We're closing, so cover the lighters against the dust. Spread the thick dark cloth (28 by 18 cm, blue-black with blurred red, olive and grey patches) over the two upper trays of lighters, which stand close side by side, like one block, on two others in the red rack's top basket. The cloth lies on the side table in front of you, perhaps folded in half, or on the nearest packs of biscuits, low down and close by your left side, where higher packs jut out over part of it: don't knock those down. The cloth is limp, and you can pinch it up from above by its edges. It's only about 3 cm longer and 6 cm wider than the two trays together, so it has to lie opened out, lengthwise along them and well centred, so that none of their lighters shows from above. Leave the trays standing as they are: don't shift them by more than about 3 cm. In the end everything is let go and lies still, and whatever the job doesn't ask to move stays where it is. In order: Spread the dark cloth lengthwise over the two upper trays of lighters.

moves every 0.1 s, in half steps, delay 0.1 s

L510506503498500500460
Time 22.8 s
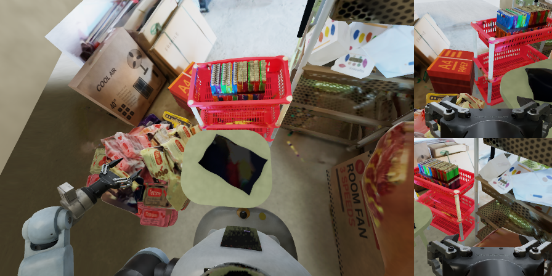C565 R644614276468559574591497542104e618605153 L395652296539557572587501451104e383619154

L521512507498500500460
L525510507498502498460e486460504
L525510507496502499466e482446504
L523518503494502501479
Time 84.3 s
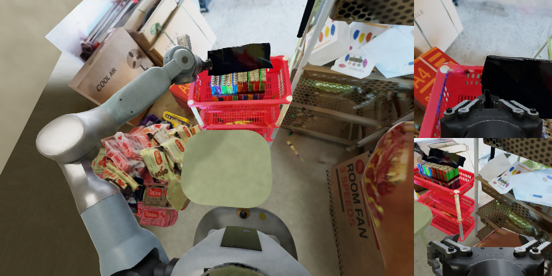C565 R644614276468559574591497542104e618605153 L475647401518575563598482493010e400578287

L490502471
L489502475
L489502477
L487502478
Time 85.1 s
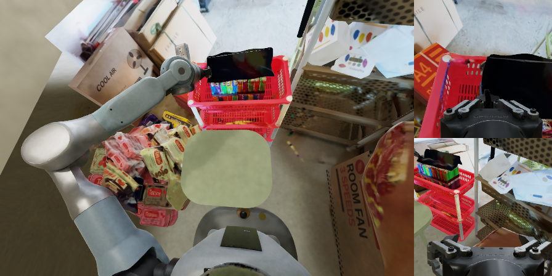C565 R644614276468559574591497542104e618605153 L474647391519575563598482493010e394578283

L488502486
L488502487
L488502489
L489502493500500502492
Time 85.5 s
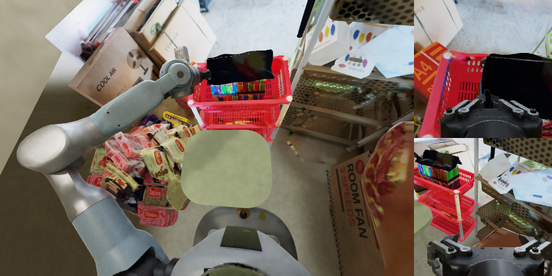C565 R644614276468559574591497542104e618605153 L474647388519575563598482493010e393577282

L489502493
L487502494
L487502492
L487502492
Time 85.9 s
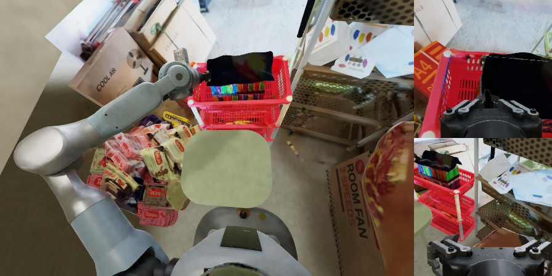C565 R644614276468559574591497542104e618605153 L474647386519575563598482492010e391577281

L489502493
L489502493e489512495
L489502491e487512494
L489502491
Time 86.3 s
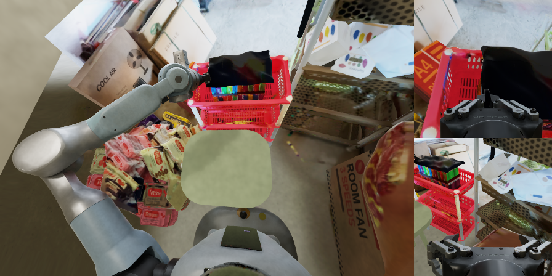C565 R644614276468559574591497542104e618605153 L473647384519575563598482492010e390578280

L489502493
L489502493
L489502491
L491502495
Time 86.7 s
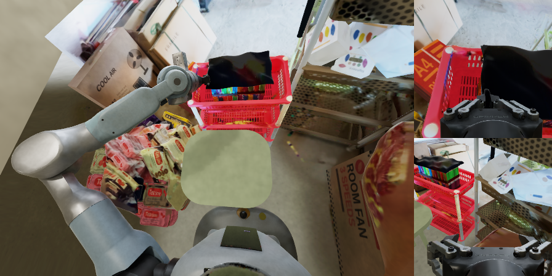C565 R644614276468559574591497542104e618605153 L473647383519575563598482492010e389579279

L492502499
L492500501
L490500503
L490500503
L492500503
L492500503
L494500503
L494500503
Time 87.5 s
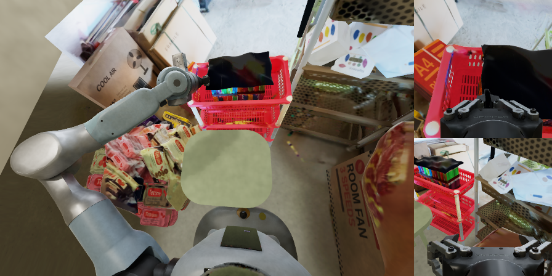C565 R644614276468559574591497542104e618605153 L472647382518576563598483492010e388579279

L496500503
hold
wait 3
L500500500500500500524
L500500500500500500524
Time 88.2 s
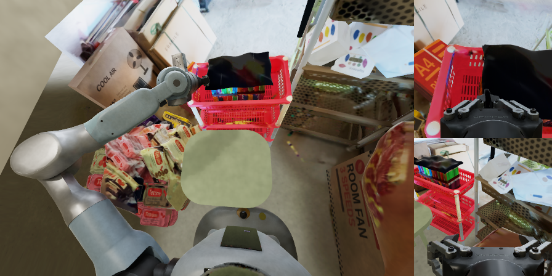C565 R644614276468559574591497542104e618605153 L472647382518576563598483492011e388579279

L502500500500500498520
L506500497500502498506
L506500497
L504500497
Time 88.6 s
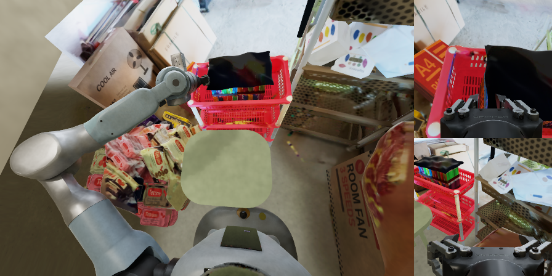C565 R644614276468559574591497542104e618605153 L471647383518575563598483493031e388579278

L504500497
L501490494
L501478490
L497468490
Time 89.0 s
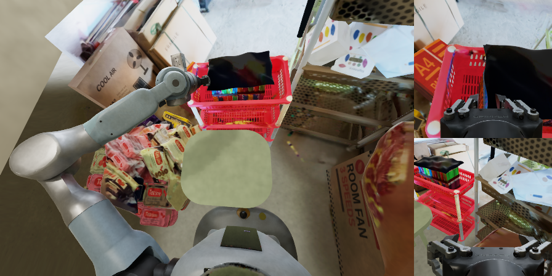C565 R644614276468559574591497542104e618605153 L472647381518576563598483492031e388579278

L498472498
L495474497
L493472491
L492464489
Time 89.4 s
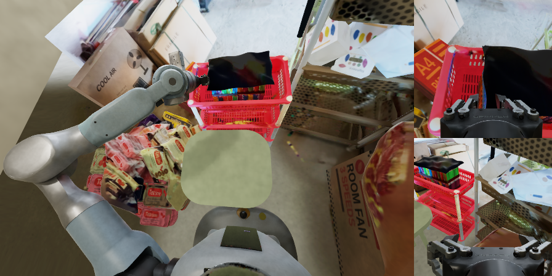C565 R644614276468559574591497542104e618605153 L471643379518576562598483492031e387577277

L493464491
L495466491
L492466489
L495474495
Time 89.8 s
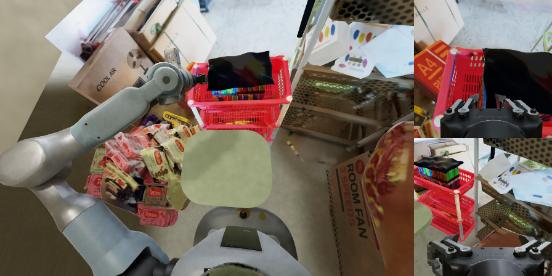C565 R644614276468559574591497542104e618605153 L470638376518576562598483492031e385576274

L493476493e491506493
L490476487e486508490
L492474483
L492474483
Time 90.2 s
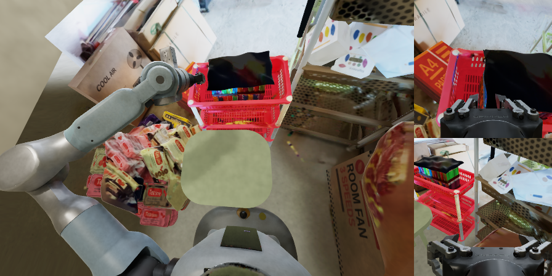C565 R644614276468559574591497542104e618605153 L469634374518576562598483492031e383576272

L490470485
L488470486
L488470484
L490474487
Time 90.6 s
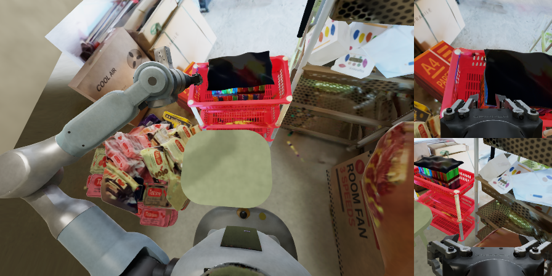C565 R644614276468559574591497542104e618605153 L467630370518576562598483492031e380576269

L492474487
L490474483
L488472484
L488472484
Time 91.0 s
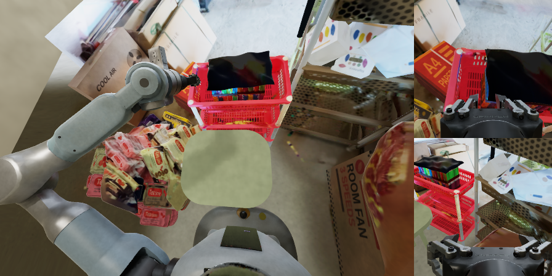C565 R644614276468559574591497542104e618605153 L465627366518576562598483492031e378575266

L487472482
L487472482
L488474484
L490476485
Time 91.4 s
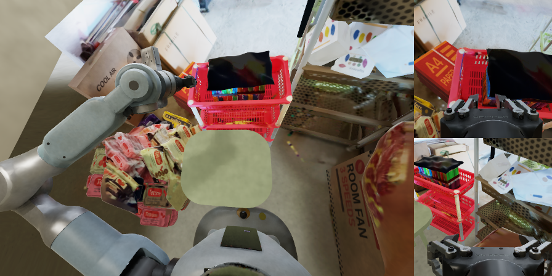C565 R644614276468559574591497542104e618605153 L463623362518576562598483492031e376575263

L495482493
L498488500
L498492502
L498492502
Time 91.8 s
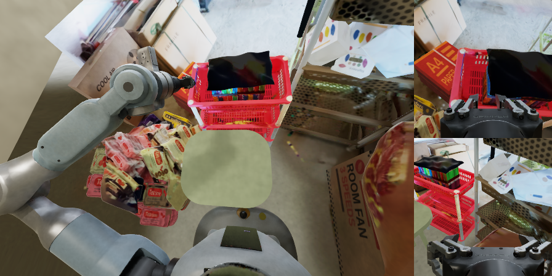C565 R644614276468559574591497542104e618605153 L462621360518576562598483492031e375574261

L496492503
L496492503
L498494502
hold
hold
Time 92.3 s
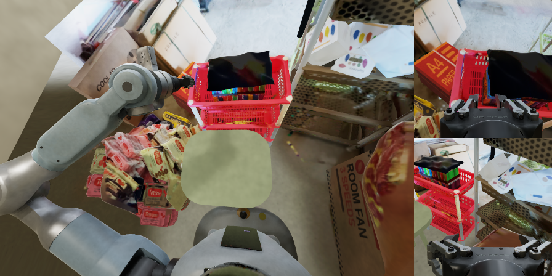C565 R644614276468559574591497542104e618605153 L462620360518576563598483492031e375574261

hold
hold
hold
hold
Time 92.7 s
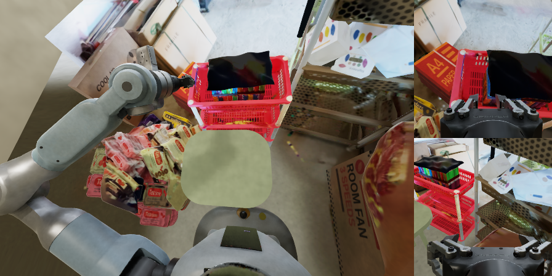C565 R644614276468559574591497542104e618605153 L462620360518576563598483492031e375574261

hold
hold
hold
hold
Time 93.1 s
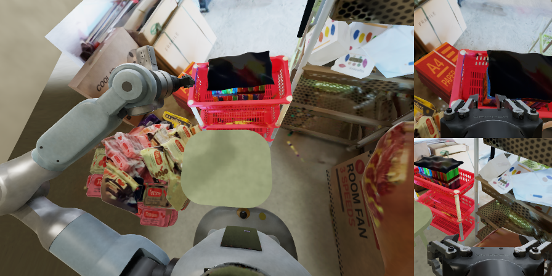C565 R644614276468559574591497542104e618605153 L462620360518575563598483492031e375574261

hold
hold
hold
hold
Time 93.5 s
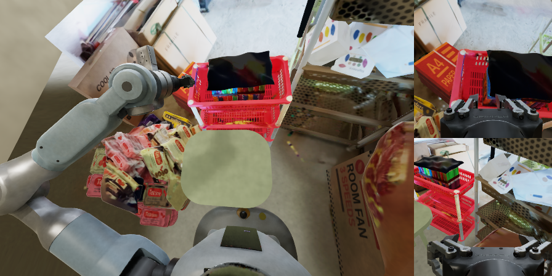C565 R644614276468559574591497542104e618605153 L462620360518575563598483492031e375574261

done
